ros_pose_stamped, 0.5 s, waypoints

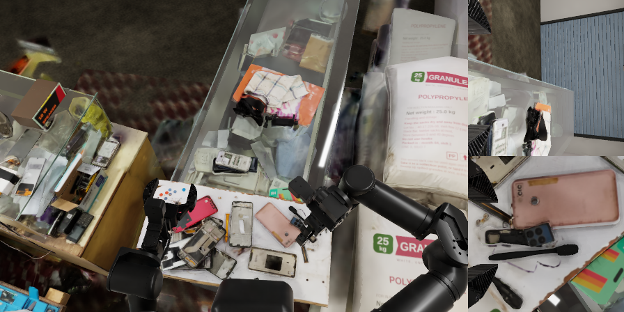R 324 -208 43, -2 2 -100, 60 -80 -3, 79. L 478 219 139, 96 -16 -25, -17 -98 -2, 105. Camera 11 25 1134, 48 1 -87, -1 -100 -2
right_pose: {position: {x: 0.3243, y: -0.2085, z: 0.0433}, orientation: {x: -0.947, y: -0.319, z: 0.008, w: 0.015}}
right_gripper: {position: 0.0785}
left_pose: {position: {x: 0.4781, y: 0.2185, z: 0.1392}, orientation: {x: 0.787, y: -0.076, z: 0.611, w: 0.044}}
left_gripper: {position: 0.1052}

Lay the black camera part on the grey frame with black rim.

right_pose: {position: {x: 0.3245, y: -0.2112, z: 0.0320}, orientation: {x: -0.949, y: -0.311, z: 0.023, w: 0.047}}
right_gripper: {position: 0.0338}
